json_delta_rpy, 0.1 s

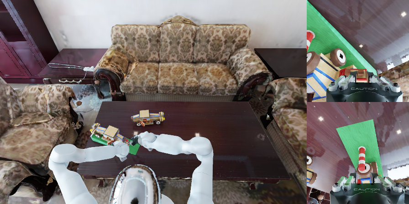R 584 182 141, 40 60 -70, -83 55 0, 33. L 559 347 111, 51 53 -68, -67 74 8, 23. Camera -81 -59 1262, 70 4 -71, 3 -100 -3

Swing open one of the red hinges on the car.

{"right": {"grip": 0.34}, "left": {"position": {"x": -4.6, "y": -3.8, "z": 9.1}, "grip": 0.24}}
